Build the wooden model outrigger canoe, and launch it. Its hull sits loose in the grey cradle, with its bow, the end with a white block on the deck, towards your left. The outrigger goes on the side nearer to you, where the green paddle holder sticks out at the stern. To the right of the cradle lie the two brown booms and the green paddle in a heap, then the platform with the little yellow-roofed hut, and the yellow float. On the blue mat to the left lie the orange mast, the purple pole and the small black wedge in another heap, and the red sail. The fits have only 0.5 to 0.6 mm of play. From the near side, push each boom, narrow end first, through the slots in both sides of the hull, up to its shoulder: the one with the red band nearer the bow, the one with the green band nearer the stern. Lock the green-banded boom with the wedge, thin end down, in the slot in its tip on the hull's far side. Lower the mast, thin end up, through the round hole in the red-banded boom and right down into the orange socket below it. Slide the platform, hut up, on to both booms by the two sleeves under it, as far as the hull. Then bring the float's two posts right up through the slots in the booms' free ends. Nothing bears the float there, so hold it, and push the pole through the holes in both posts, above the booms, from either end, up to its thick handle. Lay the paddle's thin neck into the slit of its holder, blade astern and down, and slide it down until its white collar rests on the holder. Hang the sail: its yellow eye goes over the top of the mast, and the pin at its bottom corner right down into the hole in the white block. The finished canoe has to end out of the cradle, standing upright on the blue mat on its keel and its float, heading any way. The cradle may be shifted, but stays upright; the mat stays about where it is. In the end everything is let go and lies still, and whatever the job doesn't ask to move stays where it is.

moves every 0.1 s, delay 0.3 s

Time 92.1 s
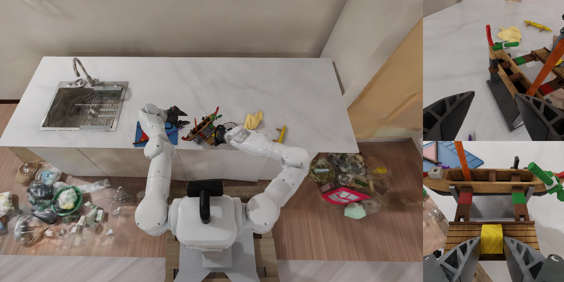C560 R497807433452574547569499573024e585731356 L456796456575560529536500407049e437730369

R496501503
R495501504
R494500504
R495500502
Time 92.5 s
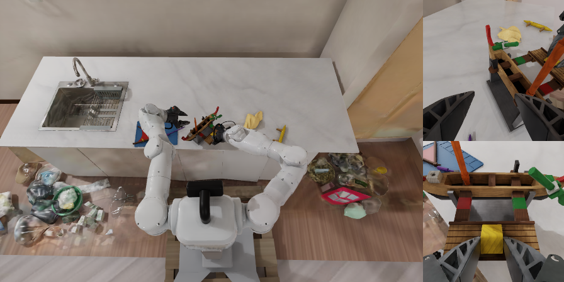C560 R495807435452574547569499573024e583731358 L456796456575560529536500407049e437730369

R495500503
R495500504
R494500505
R495500503
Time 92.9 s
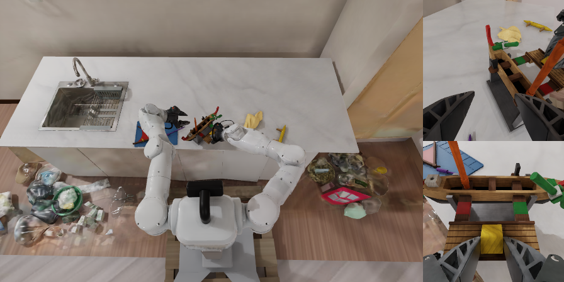C560 R493807437452574547569499573024e581731359 L456796456575560529536500407049e437730369

R495500503
R495500504
R494500505
R495500503
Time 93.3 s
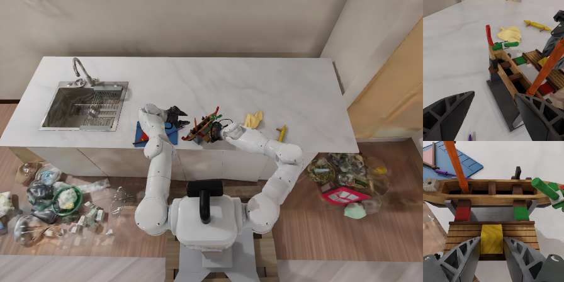C560 R491807438452574546569499573024e579732360 L456796456575560529536500407049e437730369

R495500503
R494500504
R493500505
R495500503
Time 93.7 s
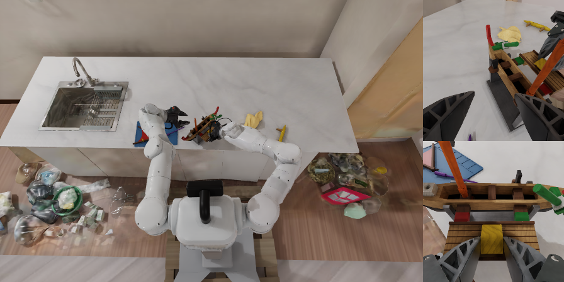C560 R490807440452574547569499573024e577732361 L456796456575560529536500407049e437730369

R495500503
R495500504
R494500505
R495500503
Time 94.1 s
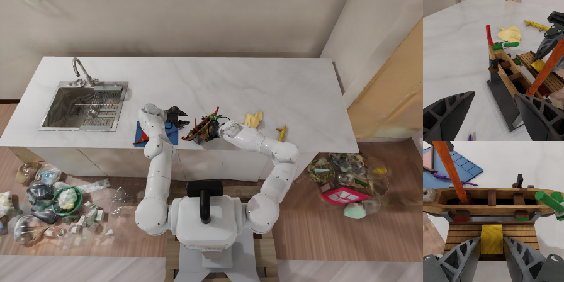C560 R488807442452574547569499573024e575732363 L456796456575560529536500407049e437730369

R495500503
R494500504
R494500505
R495500503
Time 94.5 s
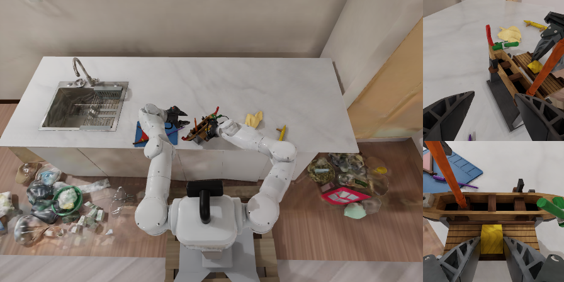C560 R486807443452574546569499573024e573732364 L456796456575560529536500407049e437730369

R497500501e499506500
R499500500e500505499
hold
hold
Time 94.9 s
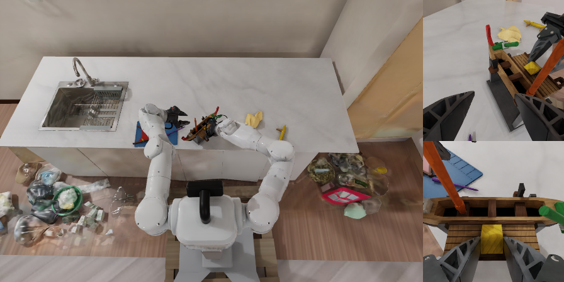C560 R484807445452575546568498573024e571733364 L456796456575560529536500407049e437730369

hold
R499500500500500501515 L496500500497494503500
R499500500500500501515 L492501500493487506500
R502497497500500500513 L486501499492484508495
R506494495 L479502499492483508495
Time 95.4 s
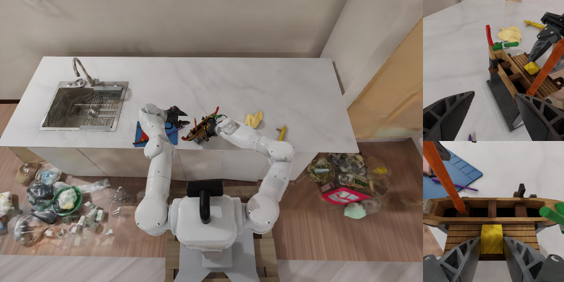C560 R484807445452574546569499573025e571733364 L455797456573562530539499408049e440728369

R514486492 L472504498492482507500
R520481490499502500500 L470504498493483507500
R530487493498506499507 L469505498495484506500
R536496496498509499507 L471504498496485506500e511500498
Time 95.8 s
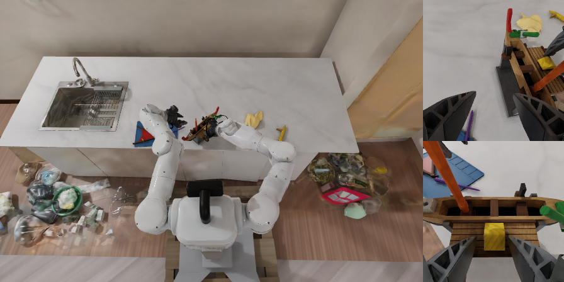C560 R486805442451574546568499573038e575732362 L447798456558572538560493421045e449722368

R531501497498508499500 L477503498496489504500e509503498
R531504498497508499500 L479505497497490504500
R534507498497510498500 L477506497497489504500
R539509499497511498500e515508486 L476505497497488504500
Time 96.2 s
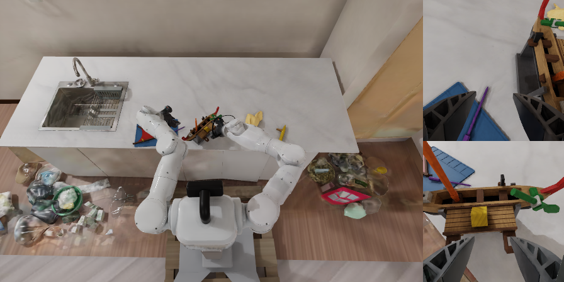C560 R498802440457576548575501566044e582731358 L436800455544579543576493435045e453720368

R523506498497506499500e509508491 L486501500499493503500
R524506499497507499500 L488501500499493503500
R531507499497510499500 L484502499498490503500
R539509499497511498500 L479502498498488503500
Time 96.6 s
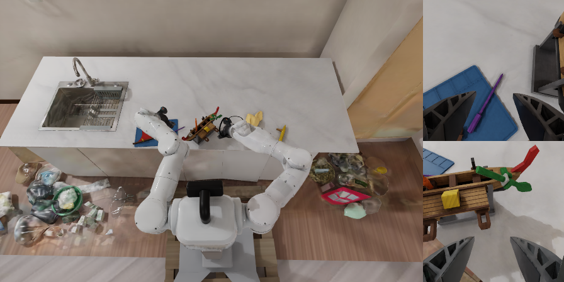C560 R510804440464579550583502556044e587732354 L427802453534583545585495447045e454720367

R524506499498506499500 L488501500499493502500
R523505499497507499500 L491500500500493503500
R531507499496509499500 L489501500500489503500
R539509500497511498500 L486502499499488503500
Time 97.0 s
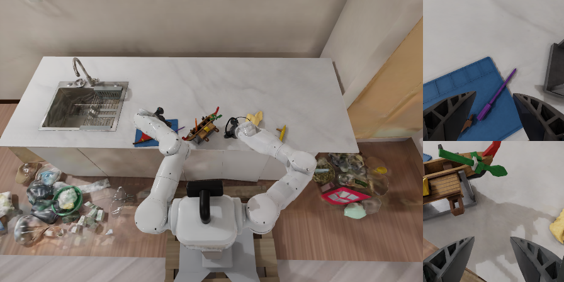C560 R521806440472581551589502546044e591732350 L421803453524585547591497459045e456719367

R526506499498507498500 L492501499499493502500
R524506499498507499500 L497500500500493502500
R531507499497509499500 L496499500500489503500
R540508500496512498500 L496500499500488503500
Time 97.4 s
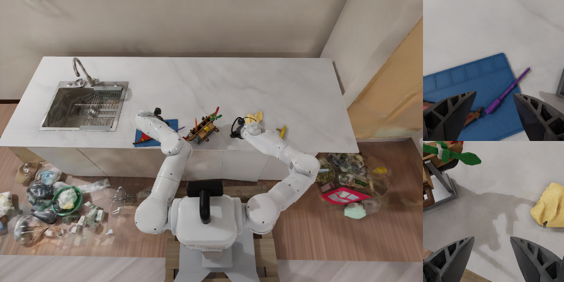C560 R532809440479584551594502535044e593732348 L416804452514586549596500472045e458719366

R525505500498507498500e504506494 L498500500500493502500
R524505499498506499500e504506494 L501500500499485493500e494485500
R531509497496509499500 L501499500499473484500e487478501
R541510499496512498500 L504497502500468480500
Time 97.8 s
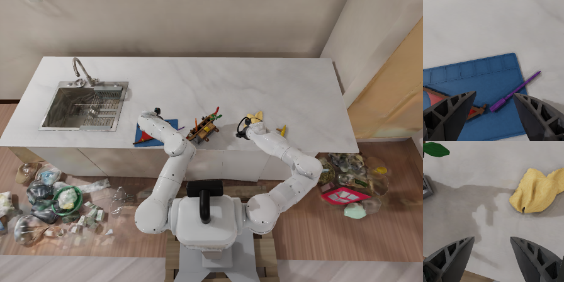C560 R544811441487586550597501523044e595733346 L414804452504587550599504486045e460717366

R524505500498507499500 L503499500499482488500
R524505499498507499500 L502499499499482489500
R531507499497509498500 L500499501499472484500e484482500
R541508499497512498500 L501499500498469481500e479478500
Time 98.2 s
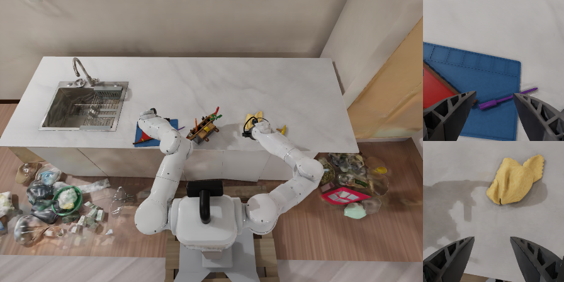C560 R555814440494588547599501512044e597734344 L414805452504586550596484521045e457711366

R525505499498507499500 L504498501499482488500
R525505499498507499500 L505498502500482488500
R531507499497509498500 L503499501499472484500
R539509498496511498500 L501499499498469481500
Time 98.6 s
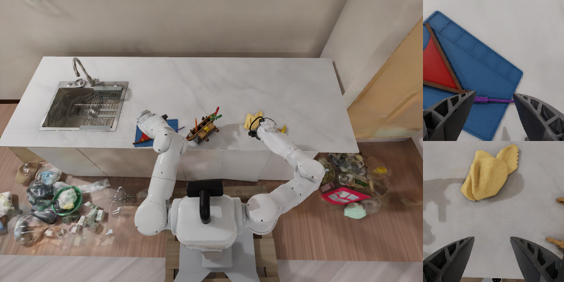C560 R566816440501589545600499499044e597734343 L414805452503587550577466554045e451706366

R523506499497507499500 L503498500499483489500e484488499
R523506499497507499500 L501499500499482489500e483489498
R529507499497509499500 L503499501499472483500
R539508498496511498500 L502499500499468481500
